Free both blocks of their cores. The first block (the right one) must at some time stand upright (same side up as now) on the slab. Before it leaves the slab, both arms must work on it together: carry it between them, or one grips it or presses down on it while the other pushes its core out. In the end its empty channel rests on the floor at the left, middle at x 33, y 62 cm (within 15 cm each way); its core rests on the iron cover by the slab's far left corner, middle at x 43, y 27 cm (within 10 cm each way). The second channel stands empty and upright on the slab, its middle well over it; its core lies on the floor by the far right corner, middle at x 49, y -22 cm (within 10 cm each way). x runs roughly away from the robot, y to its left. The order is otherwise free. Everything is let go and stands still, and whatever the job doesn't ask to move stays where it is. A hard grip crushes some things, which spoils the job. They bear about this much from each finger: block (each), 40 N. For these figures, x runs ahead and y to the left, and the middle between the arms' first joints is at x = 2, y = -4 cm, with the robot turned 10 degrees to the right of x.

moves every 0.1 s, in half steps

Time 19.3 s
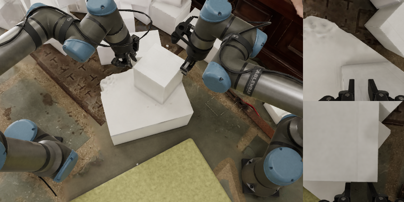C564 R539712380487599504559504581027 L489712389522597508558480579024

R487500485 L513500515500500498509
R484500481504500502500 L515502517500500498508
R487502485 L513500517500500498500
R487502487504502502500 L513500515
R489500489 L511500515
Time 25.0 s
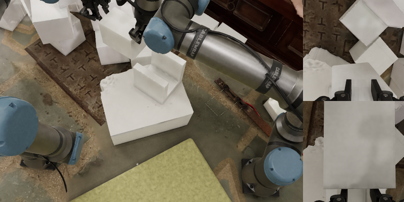C564 R497686397486599510557500582036 L464686420526596508556479580032

R479516508500488500500 L479514490498490500500
R477516508500488500500 L477516490500488500500
R477514508500488502500 L477516490500488498500
R477516508500488502500 L477518490500488498500
R479512508500488502500 L479514492498490498500
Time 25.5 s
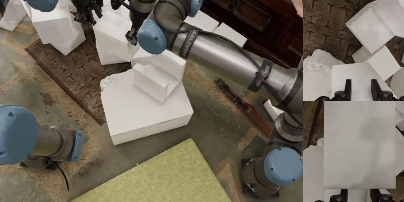C564 R492690399486599508549500587036 L458690418525596510548479585032

R479516508500488500500 L479516490500490498500
R477514508500488502500 L479516490500488500500
R475516508500488502500 L477518490500488500500
R477512508500488502500 L479514492500488500500
R477512508500488502500 L479516490500490498500
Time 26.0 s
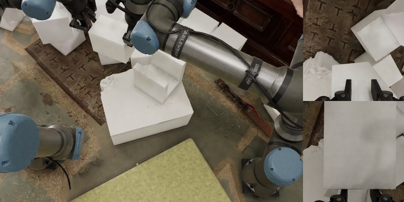C564 R488694400485599507541500591036 L452693416524596512540479589032

R477514508500488502500 L479516490500488498500
R475516508500488502500 L477518490500488498500
R475514508500488502500 L479516490500488498500
R475514508500488502500 L477516490500488500500
R473514508500488502500 L477516490500488500500
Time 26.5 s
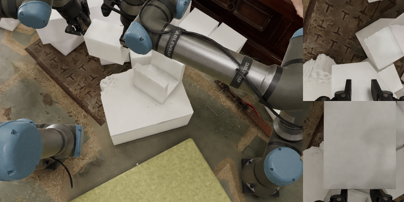C564 R484698402484599505532500595036 L446697414522596514531479593032

R473514508502486502500 L477518490500488500500
R475514508500488500500 L479516492500490498500
R475514508500488500500 L479516490500488498500
R472516506500488500500 L477518490500488498500
R472516506500486502500 L479518490500488498500
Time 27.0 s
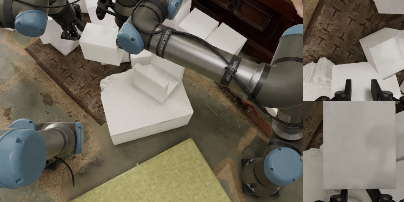C564 R479702404484599504523500597036 L440701412521596517522479595032

R472514506500486502500 L479516492500488498500
R472514506500486502500 L479516492500488500500
R473516508500488502500 L479518490500488500500
R470516507500488502500 L479518490500488500500
R470514507500488502500 L479518490500488498500
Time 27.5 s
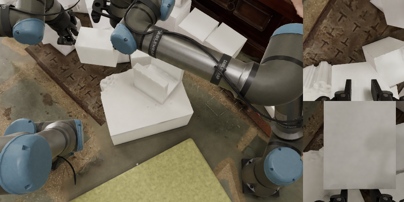C564 R474706406484599502513500599036 L435705410519596519512479597032

R470514507500486502500 L479518490500488498500
R470516507500486502500 L477518490500488498500
R468518507500486502500 L477518490500486498500
R470516507500486502500 L479516492500488498500
R470516507500486500500 L481518492500488500500
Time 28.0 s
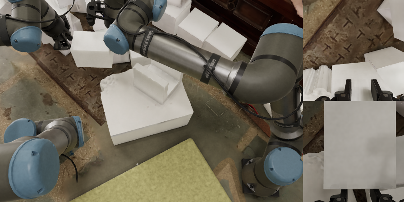C564 R469710407483599501502500600036 L429709408518596520502479598032

R470516507500486500500 L481518492500488500500
R468518507500486502500 L479520490500486500500
R470516505500486502500 L479516490500488498500
R468514505498488502500 L479516490500488498500
R468516505498488500500 L479518492500488498500
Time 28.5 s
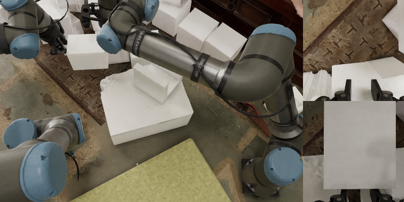C564 R463713410484599499492500600036 L423713406515596522492479598032

R468518503498486500500 L481520490500486498500
R470516505500486502500 L481518492502488500500
R470516503500486502500 L481518492502488500500
R468518503500488502500 L481518492500488500500
R468518503500486500500 L481520492500488498500
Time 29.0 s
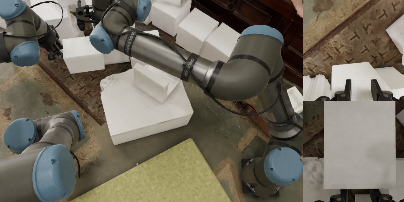C564 R457718412484599497482500598036 L418717404513596524482479596032

R470518503500488500500 L483518491500488498500
R472520500500488502500 L485520493500490498500
R474522500498490502500 L485522493500490500500
R472524500498488502500 L485526493500490500500
R474524500498490500500 L485524493500490500500
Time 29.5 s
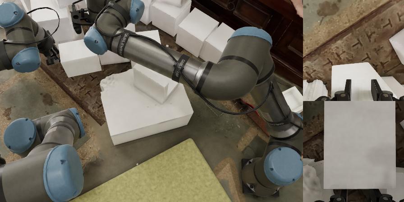C564 R453722413484599496475500597036 L415722403511596524475479595032

R478526500500492500500 L490526495500494498500
R482528498500494500500 L492528497502494500500
R482530498500492502500 L494530497
R484530497500492502500 L496530496500494500500
R486534497 L498530498
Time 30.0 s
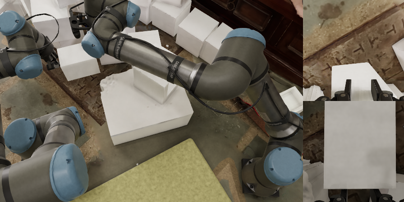C564 R450729414484599495469500595036 L412729402510596525470479593032

R490534495 L500532500
R492534495 L502534500
R494532495 L502532500
R494532495 L502532500
R494534495 L502532500
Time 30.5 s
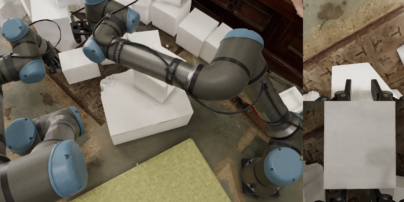C564 R449736414484599495469499595036 L411736402509596525469479593032

R494534495 L504534500
R494532495 L504530502
R494532495 L504530502
R494532495 L504532500
R494534495 L504534500
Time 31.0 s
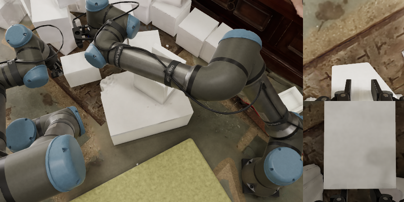C564 R449743414484599495469500595036 L411743402509596525469479593032

R494532495 L504532500
R494532495 L504530500
R493532493 L504532500
R493534493 L504534500
R494532495 L504532500
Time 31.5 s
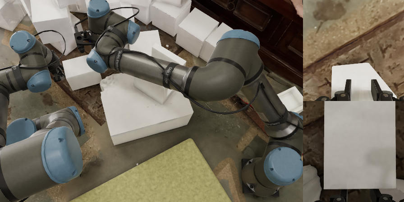C564 R449750414484599495469500595036 L411750402509596525469479593032

R494524495 L504522500
R494516495 L504514500
R494518495 L504516500
R494522495 L504522500
R504516496 L494516499
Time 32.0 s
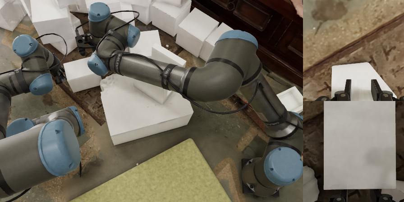C564 R449754414484599495469500595036 L411754402509596525469479593032

R512506499 L486506495
R514472501 L485472493
R508440505 L492446495
R508404503 L504408500500502500505
R512388505 L512392499500504500505
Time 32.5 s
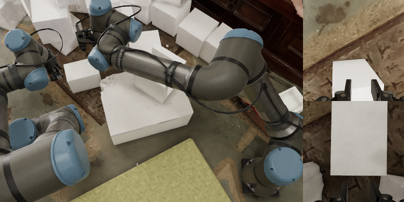C564 R452745414484599495468500595036 L410744401510596524470480593035

R539398513500502500494 L548394494498514502509
R562418521500504500494 L578410491496522504500
R558450517500504500489 L572444492494520504508
R537468511500502500494 L544466494496512502500
R523482506500500500495 L524482496498508502500
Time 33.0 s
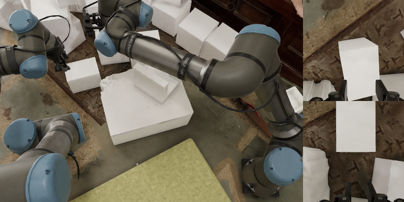C564 R461731417484599495470500596026 L422729399511597521481481596045

R523482506 L524480498498508502500
R523482506 L524480498498508502500
R523482506500502500500 L524480498498506500500
R523482506 L526480496498508500500
R523482506 L526482498498508502500
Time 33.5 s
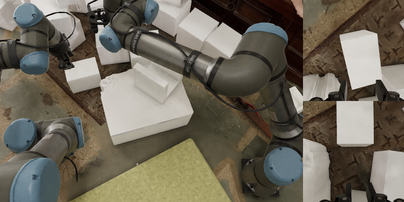C564 R466727418484599495471500596025 L428723399511598519488483598045

R523482506500502500495 L526482498498508502500
R523482506500502500495 L524482498498506502500
R523484506498502500495 L524480496498506500500
R523484506 L526480496498508502500
R523482506 L526480498498508502500
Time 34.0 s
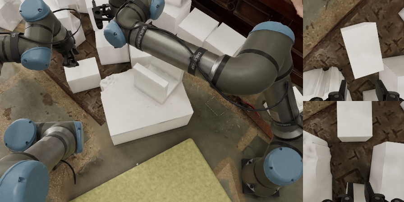C564 R471723420484599495472501596020 L434719398511598517495484599045

R521480506 L526480498498508502500
R523482506500502500500 L524480498498506500500
R523482506 L524480498498508502500
R516488503 L516488499
R514488503500500500494 L516488499498506502507
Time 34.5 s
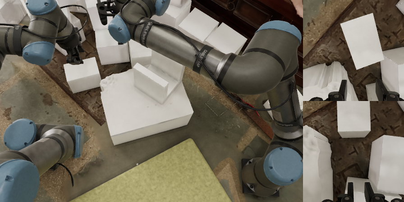C564 R475720421484599495473500596020 L439715397511598515500485599046

R516488505500502500494 L518486496498504500507
R523482506500502500494 L526480498498506500507
R523482506 L526482498498506502500
R523482506 L526482498498508502500
R523482506 L524480496498508502500
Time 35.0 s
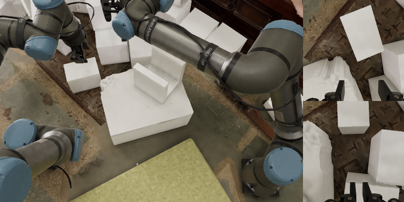C564 R479717422484599495474500597014 L445711397511599513505487599053

R523482506 L524480498498508500500
R523482506500502500500 L526480498498508502500
R523484506500502500495 L526482498498508502505
R523482506500502500495 L526480496498508502505
R523482506500502500495 L524480498498506502500
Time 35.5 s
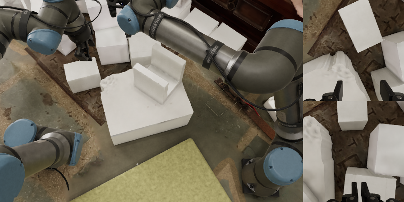C564 R484713424484599495475500597009 L451706396510599511512488599058

R523482506 L526480498498506502500
R523482506 L524482498498508502500
R522484504 L526482498498508500500
R522482504 L524480498498508500500
R523482506 L526480498498508502500
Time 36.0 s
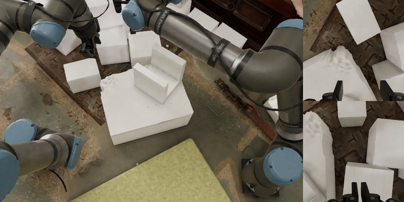C564 R488709425484599496475500597009 L456702396510599509518490598058

R523482506500502500495 L526480496498508502500
R521480506500502500495 L526482496498508502500
R521480506500502500495 L524480498498506500500
R523482506 L526480498498508502500
R523480506 L526480498498508502500
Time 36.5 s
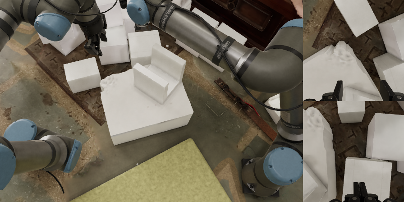C564 R493706426484599496476501597004 L462697395509599506524491597058

R521480506502502502500 L526482498498508502500
R519482506 L522482498498506500500
R519484506 L522484498498506500500
R516488505 L518488496
R514486505500502500490 L516490499500504502507
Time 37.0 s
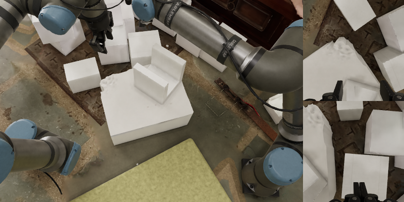C564 R497703428483599496477500597004 L467694394509599505529493596058

R512488503 L514488499500504502507
R512486505 L514488499498504502507
R512488503 L514490499498504500500
R512488503 L512492499
R510488503 L512492499500504500500
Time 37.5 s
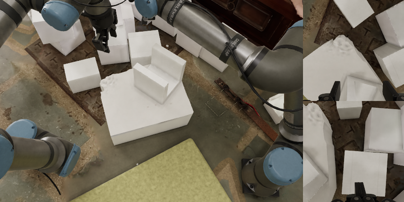C564 R500701428483599497478500598000 L470691394508600504531494595065

R510492503 L510492499
R508490501 L510494499498504502500
R506492501 L506494499
R506492501 L506494499
R506494501 L506494499
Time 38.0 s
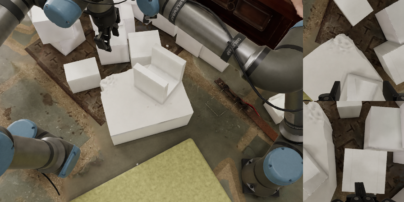C564 R501700429483599497478500598000 L472690394508600503533495594065

R506494501 L506496499500502500500
R506494501 L506496499
R506494501 L504496500
R504494502 L504496500
R504494502 L504498500500502500500
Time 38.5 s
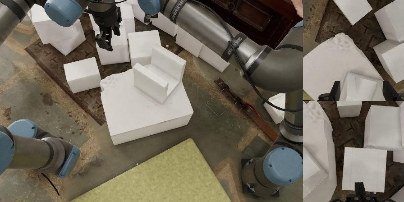C564 R502699429483599496478500598000 L473689394508600503534495594065

R504492502 L506498499
R504492500 L506498499
R504494500 L504496500
R504496500 L504496500500502500500
R504496502 L504496500
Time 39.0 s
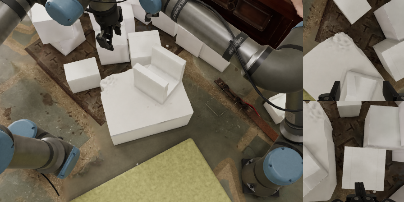C564 R503698429483599497478500598000 L474688394508600503535495593065

R504498502 L506498499
R504496502 L504498500
L504498500
hold
hold
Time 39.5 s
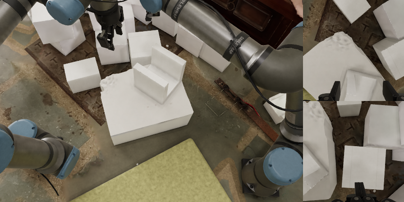C564 R503698429483599496478500598000 L475688394508600503536494593065

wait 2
R508508501500502500500
R531534507
R563572513500506500500
R595604512500506500500
R617620504500508500500
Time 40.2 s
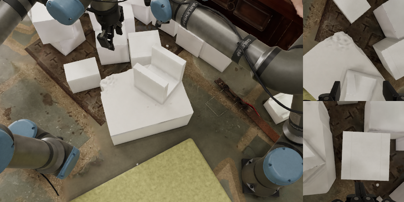C564 R513709431483599497481500598000 L475688394508600503536495593065

R626622493498508500500
R621614484498508500500
R603594479
R567562482500504500500
R531528491
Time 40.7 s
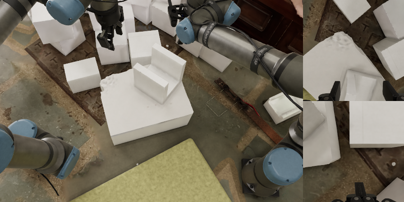C564 R538732428483598497486500599000 L475688394508600503536495593065

R508508497
hold
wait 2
L517510493498506502500
L564534471496518504500
L617566436497530508500
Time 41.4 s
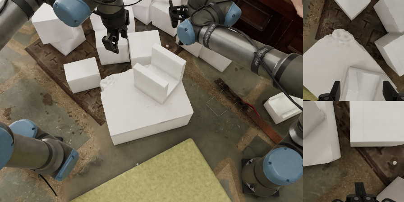C564 R539733428483598497487500599000 L479690392507600501540496592065

L649586405499538510500
L640588394499536512500
L595566416501526508500
L543532458500512504500
L509508489
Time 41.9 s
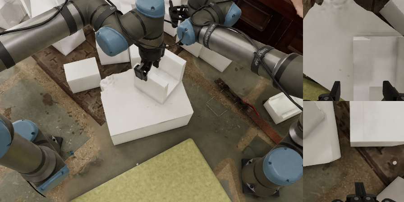C564 R539733428483598497487501599000 L505705373500600500560500580065

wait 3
L500502500
L500504500
L500506500
L500508500
L500508500
